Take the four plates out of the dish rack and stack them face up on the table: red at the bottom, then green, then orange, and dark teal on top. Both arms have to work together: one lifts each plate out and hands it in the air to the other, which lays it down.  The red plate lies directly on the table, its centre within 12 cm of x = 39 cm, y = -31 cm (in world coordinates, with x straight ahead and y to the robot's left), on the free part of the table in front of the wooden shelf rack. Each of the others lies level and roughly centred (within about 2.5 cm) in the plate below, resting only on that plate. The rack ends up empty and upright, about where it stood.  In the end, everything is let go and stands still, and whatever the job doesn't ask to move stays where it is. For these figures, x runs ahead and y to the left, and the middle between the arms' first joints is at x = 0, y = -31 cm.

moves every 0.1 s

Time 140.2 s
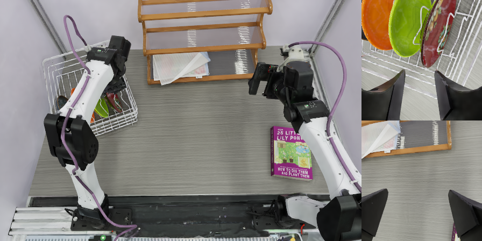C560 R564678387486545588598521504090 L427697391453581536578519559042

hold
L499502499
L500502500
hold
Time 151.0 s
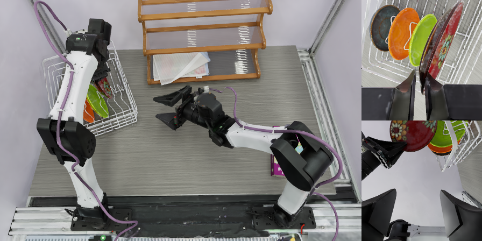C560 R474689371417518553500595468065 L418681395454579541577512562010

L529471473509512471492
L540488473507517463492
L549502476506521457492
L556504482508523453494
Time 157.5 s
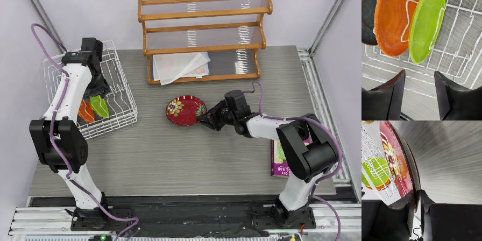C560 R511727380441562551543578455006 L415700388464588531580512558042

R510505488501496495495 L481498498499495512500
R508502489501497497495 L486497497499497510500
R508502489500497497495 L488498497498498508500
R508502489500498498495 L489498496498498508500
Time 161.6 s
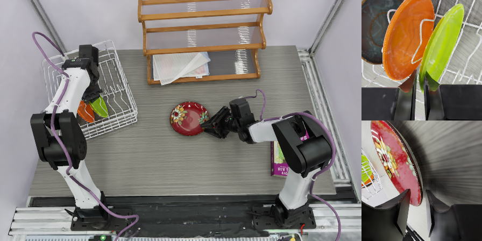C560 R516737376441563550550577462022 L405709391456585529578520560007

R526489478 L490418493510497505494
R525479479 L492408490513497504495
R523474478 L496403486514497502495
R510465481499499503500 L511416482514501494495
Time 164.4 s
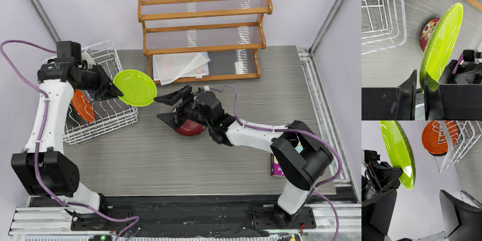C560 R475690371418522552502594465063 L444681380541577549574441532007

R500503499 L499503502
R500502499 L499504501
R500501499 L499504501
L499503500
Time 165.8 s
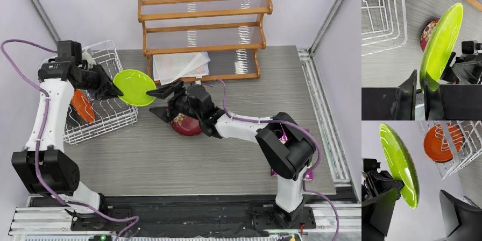C560 R467692379417521552501594465063 L444681380540578549574441532007

R488500505
R494499501
R496499500
R498500500497500500460
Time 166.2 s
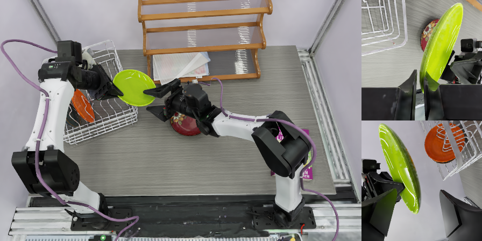C560 R465691380417520552501594465058 L444681380540578549574441532007

R498500500497500500460
R498500500497500500460
R498501500498500499474
R498501500498500499479
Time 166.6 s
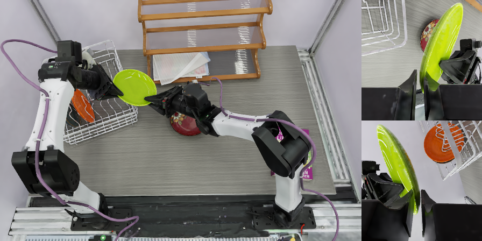C560 R465692380417521552501593463007 L444681380540577549574441532007

R499499499499500500492
R499498499500500500494
R499499499500500500494
R499499500500500500494
L500500498500500500537
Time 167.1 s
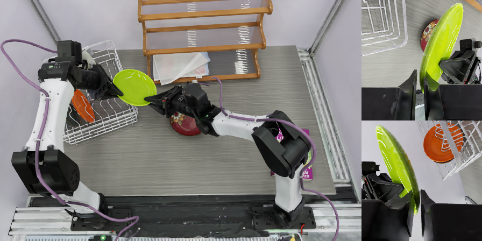C560 R465692380417522552501593462007 L444681380540578549574441532008

L500500498500500500537
R499498500 L497493494500500499531
R500492502503500502494 L493487490
R507491503504501502494 L485476483499500501500
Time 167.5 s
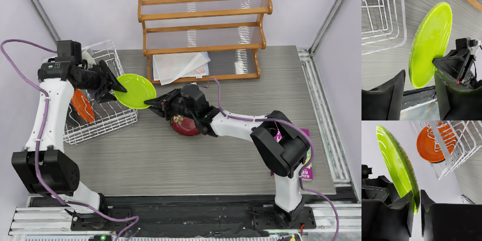C560 R464695379418527550505591459007 L444680380541577548574441532042

R513494503504501500494 L477468477499499503500
R529506501503500494494 L464476478498497511500
R544517500502500489494 L457492479494495517500
R565531499500500482494 L447519487490491528500
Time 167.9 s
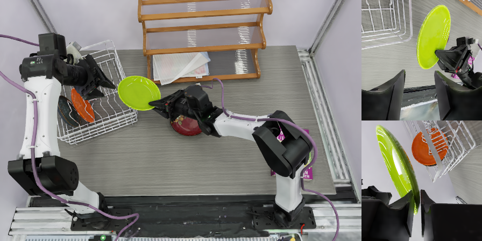C560 R470700380420532551510590458007 L436671377533579551577446533042

R575537497500500478494 L438538496487488537500
R577540492499498475494 L430553505486484544500
R576545487499496474494 L425562510485483547500
R572547484497495474494 L425564513485483548500
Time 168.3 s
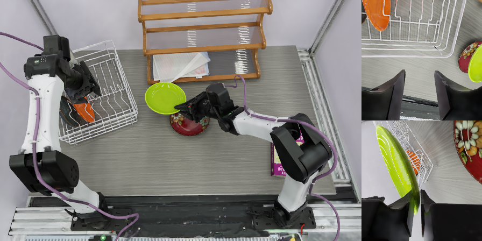C560 R493711382432550554528585456007 L420683378497590544585479548042

R570549483496494475494 L426559516487483548500
R557542483496494479494 L434546515490485543500
R546533483497493483494 L442535512493487537500
R528519483498493489494 L458520507495491527500
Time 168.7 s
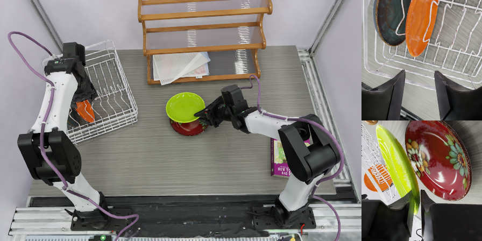C560 R510723381444565551545576453007 L405697382462586533581513558042

R516509484499494494494 L470510502497494518500
R508502486500495498494 L481505499497496512500
R506500487500496499494 L486506496497497509500
R506499488500497500494 L489507495496498507500
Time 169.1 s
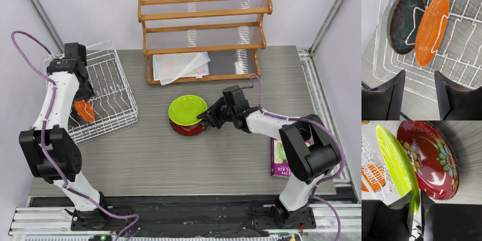C560 R512725380445567550549574454007 L401698384454582533578519560042

R506500488 L490508494496498506500
R505499490 L492507494496499505500
R502499494 L494506496496499504500
R501500498 L496504498498499502500
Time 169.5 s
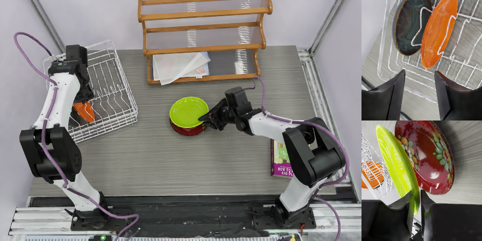C560 R513724378444567549550574456007 L399699382450581530576524561042

R500502498 L498502499
R500502499
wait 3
R500504502 L499503501
R501507504 L496507503
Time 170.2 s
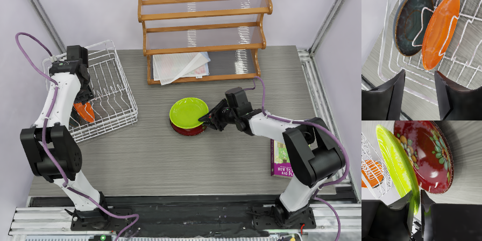C560 R513724377443567548550574456007 L398700382449581529575525561042

R501514506499500499494 L491516506
R501521509 L486523510500500499500
R500525509 L483527511
R499524508 L482527513
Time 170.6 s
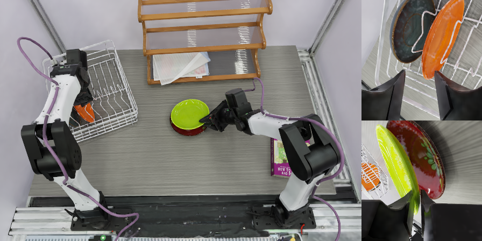C560 R514728378444568547551573454007 L396705383449581528575526561042

R498514507 L488520511
R497507506 L493511510502500498500
R497504505 L496505507502500498500
R498505505 L498503505502500497500
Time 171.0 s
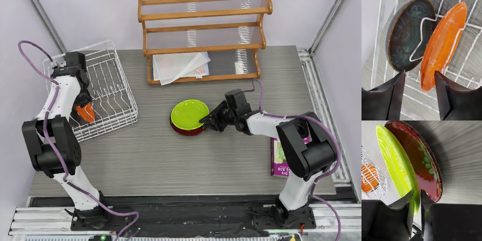C560 R514730379444568547551573454007 L393710385448581528575526561042

R498506504 L498503503
R499506503 L498503502
R499504502 L498503502
L499503501
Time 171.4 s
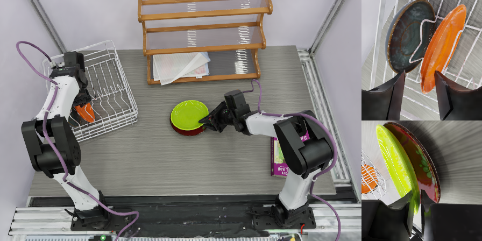C560 R514732380444568547551573455007 L392710386450581529575525561042

R499499501501499500515 L500502501500500499460
R500499500501499500515 L501501501500500499460
R500500500500500499514 L501500501500500500472
R501502499 L499500500499500501494
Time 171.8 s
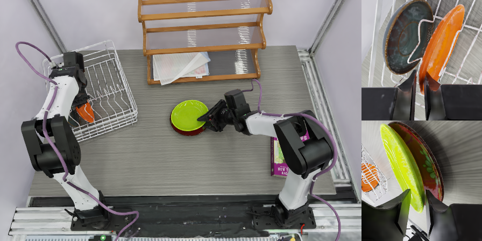C560 R513731380443567548550575456020 L393710386451582529576524561008

R502502499 L499500500499500501494
R502502499 L500500500500500501494
R502502499
R504502497 L499496499
R506501495 L498492499
R512500490 L496477498
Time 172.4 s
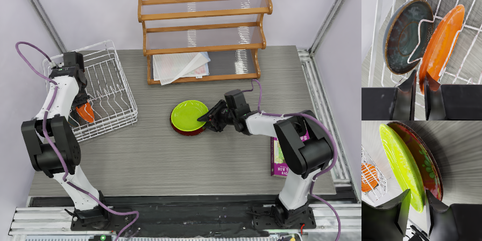C560 R513732380443567547551574456021 L393710386451582529576524561008

R518500485 L495462497501500501494
R524497479 L491438495503499502494
R526491477 L489420495505498503494
R523481476 L492411492507499502494
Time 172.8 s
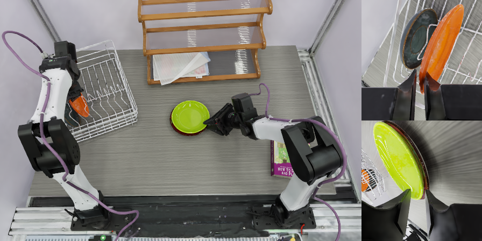C560 R520730376445567549550574455021 L390696387450581531575523562008

R522476475500498501500 L497411488507500500494
R508469476499497503500 L517432485505503492494
R496464478498497506500 L533452483503506485494
R471463481497497511540 L557481483502511474494
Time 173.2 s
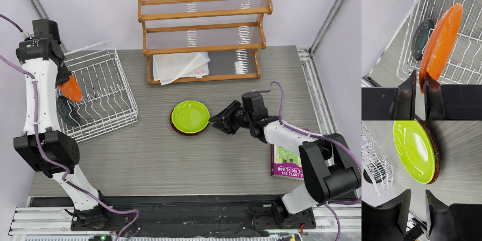C560 R523720373443563552548578459021 L392675386454580539577514562007

R452461486497498516540 L576501485502514465494
R433456492498498522532 L592510488505517458494
R425450500501500526506 L602506488508517455494
R422446508503502529500 L603497490512517454494
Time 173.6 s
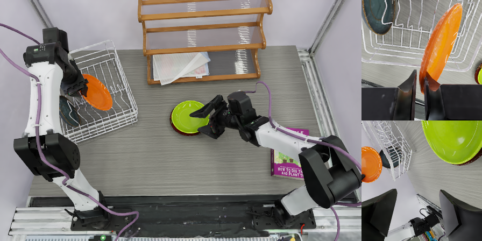C560 R504709368429552548536585461063 L415684380493593537586486550007

R421447511503503530500 L600488497516515454494
R428448513504505528500 L586484503516513460494
R435448514504505527500 L573483506515511465494
R453455514504506522500 L552479508514507475494
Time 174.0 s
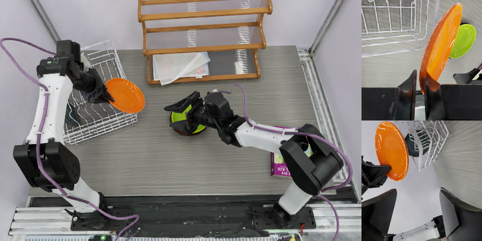C560 R482698368419534548516591463063 L437688379528587541580455539007

R466463513503506518500 L536477506512504482494
R482474510502505512500 L524473505511503488494
R490482508501504508500 L518473503510502491494
R495487507501504505500 L515475501509502493494
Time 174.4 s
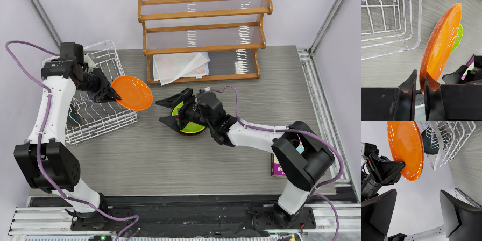C560 R476693370417525550507593464063 L441687380535583543577448537007

R496490505501503504500 L513476499508502494494
R496492505501502503500 L513477498508502494494
R496492505501502503500 L513477498507502494494
R496494504 L511479498507502495494
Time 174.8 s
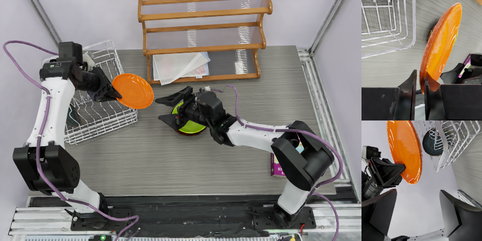C560 R476691371418523552504593464063 L442684380538580546576444534007

R497496502 L508486499505501496494
R499499500 L505494501502501498494
L502500503
L500503502
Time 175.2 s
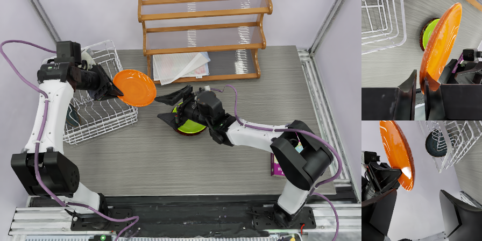C560 R475690372418522553502594465063 L444680380541577549574441531007

L499504502
L498504502
L498504502
L498504502
L499503502
L499502501
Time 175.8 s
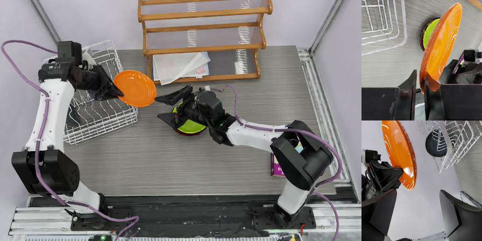C560 R475690372418522553502594465063 L444682380541577548574441532007

hold
L499498500
L499498500
R495501502499500501500 L499498500
R491501504 L499498500
R481502511498499503500 L499498500
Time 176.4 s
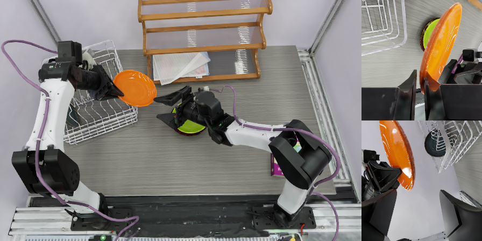C560 R474691372418522552502593464063 L444681380541577548574441532007

R474500516498499505500
R472499519498499505500
R473499517499500505500
R481497511499500504500
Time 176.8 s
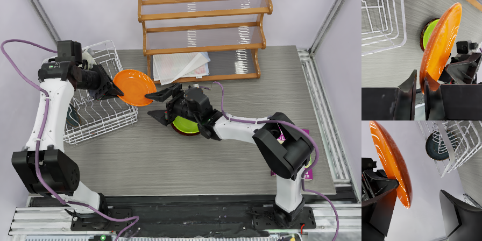C560 R466693377417521551501593462063 L444681380541577549574441532007

R487495507
R495495505
R498494505
R499495504501501501460
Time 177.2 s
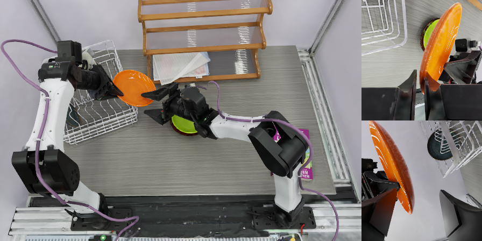C560 R463693378416520550499592462058 L444681380541578548574441532007

R500496504500501501460
R500497504500501501460
R500498503500501501474
R500498503500501500479
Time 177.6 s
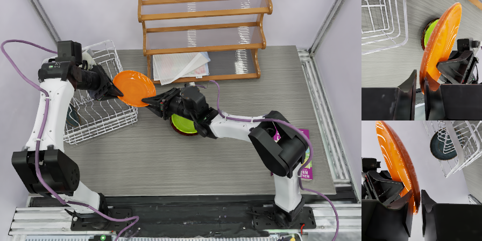C560 R463692378416518551498593462008 L444681380540578548574442533007

R500502502500500499492
R501503502500500499492
R500503501500500499492
R500503500 L500499500501500500536
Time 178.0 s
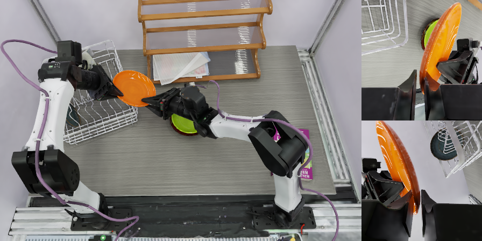C560 R463692378416518551497593462008 L444681380540578548574442533007

R499503499 L500499500501500499536
R500503500 L497493496501500499531
R500497499 L493487491
R507490499503500501493 L485477483499500502500
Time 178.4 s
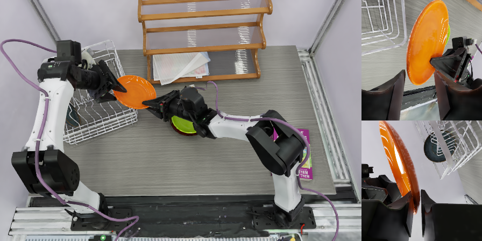C560 R462696379417523550500591459008 L444680380541577549574441532042

R513493499503500498493 L476468476499499503500
R530504499502500492493 L463476475497497509500
R546513499501500487493 L453494474493496514500
R566522500500501482493 L441522479487493522488
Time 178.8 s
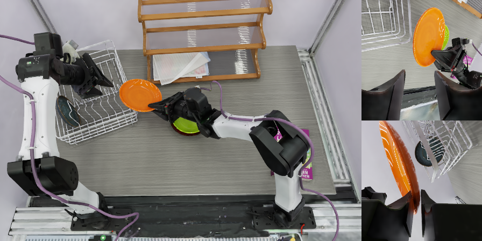C560 R470702379420532551509590458008 L434670377534577553577444532041

R576525499500500478493 L430542486484491530488
R578529495499498476493 L421556494483489535491
R577534490498496474493 L415564499482488538500
R572537487497495475493 L411569501481487540500
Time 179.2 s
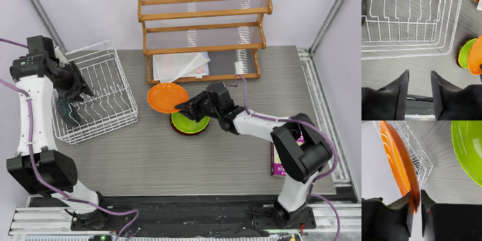C560 R491709382431548554526586457008 L418678376510587549584466542031

R569540485496494475493 L408567503482486541500
R556534484496494480493 L413559504485487540500
R544526484496494484493 L419552503487488537500
R526513484498494491493 L434538500489490530500
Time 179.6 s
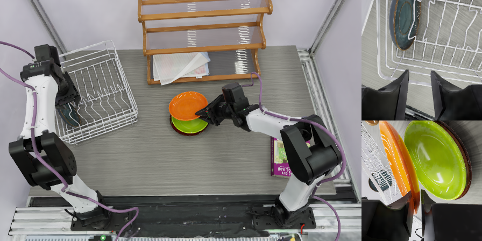C560 R511722382444566550547575453008 L395697379474589536584503554031

R512503486499495496493 L447528499491492524500
R505497488500496500493 L464519495493494517500
R503495490500497502493 L475515492493495511500
R503494491500498502493 L483514489493496508500
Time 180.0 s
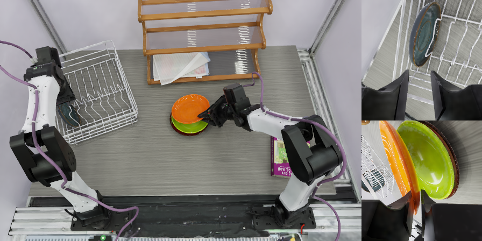C560 R513723380446568549551573454007 L387699382461585534581514557031

R503494491500498502493 L486513488493497506500
R502494493 L488514488492497505500
R501495496 L489515487492497504500
R500499498 L491513488493497503500
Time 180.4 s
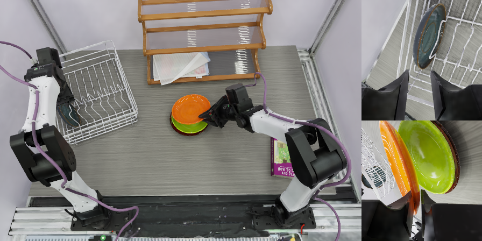C560 R513721379444567549550574456007 L385701381458585532580518557031

R500502498 L493510490494498502500
R500503499 L497505494497499501500
R500502499 L499501497
L501500498
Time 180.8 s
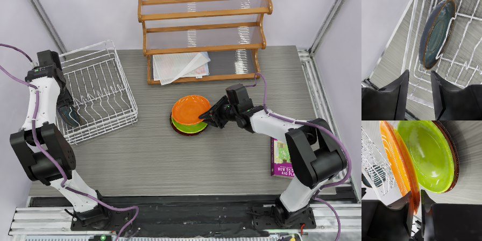C560 R513721378443567548550574456007 L383703379456585528579522558031

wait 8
R499504501500500501493 L499503501
R499508502501500502493 L496507502
R498516503503500503493 L490516505
R497521505504500504493 L486524510501500499500
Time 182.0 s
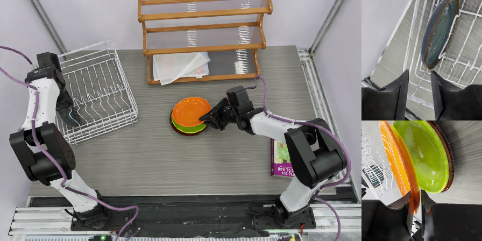C560 R514724377443567548550574456007 L382705377456586526578523558031

R496522507504500505493 L484527514
R496520509504500505493 L485529517
R496509509505500505493 L490522516
R496501510505500504493 L493513515503501500500
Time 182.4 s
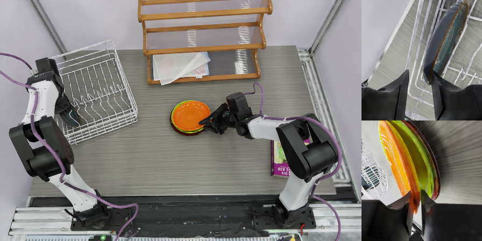C560 R514731377442565549549576457007 L378713379457587524578523558031

R496499508504500503493 L496506513503501500500
R497499507502500502493 L497503511503501500500
R497501505 L498503509
R498502505 L498502509
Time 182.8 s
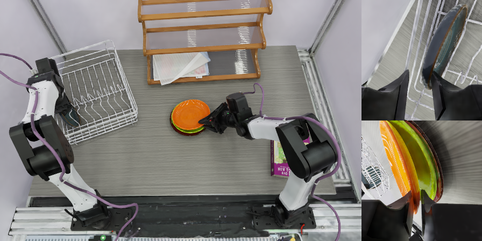C560 R513730378441564550548577458007 L378713380457586525578522558031

R498501504 L498502508
R498499504 L498502508
R499499503 L498502507
R500499502 L499501505
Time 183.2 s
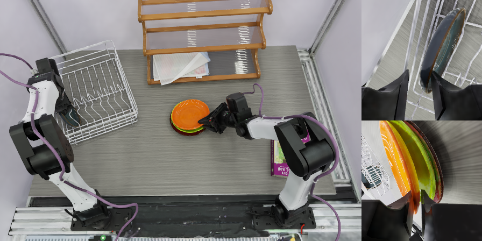C560 R513731379440563550548578459007 L377714381457586526579522558031

R500498502500501501514 L499499504501500500470
R500498502500501500514 L500498502501500500470
R500499502500501500513 L499498502501500501481
L498498500500499501488
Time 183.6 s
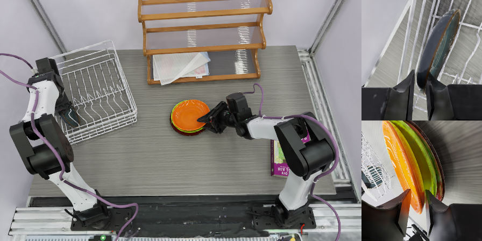C560 R513730379440562550547578459020 L378714382458586528579520558013

L498498500500499501488
L498498500500499501488
L498498500
R502500499 L497494499
R505500496 L497490499
R511500491 L495475498501499502490
R517500485 L493461497
R523498477 L490438496503499503490
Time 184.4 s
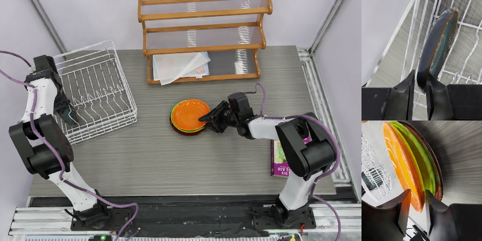C560 R515730379441562551546578458020 L377710382458586527579520558013

R527496470 L488422493505498503490
R525486469 L491414489505499503490
R523480469500497500500 L496413485504499501490
R509473471499496501500 L514430483503502495490
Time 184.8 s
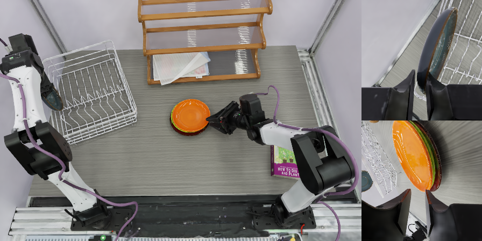C560 R521723376440559555543581460020 L372688383454582533577518561012

R497472471497496503500 L530448484502504490490
R474474475495495507540 L557480486500508480490
R455473481494496512540 L577499489500511473490
R435468488496496518533 L593509495502512467490
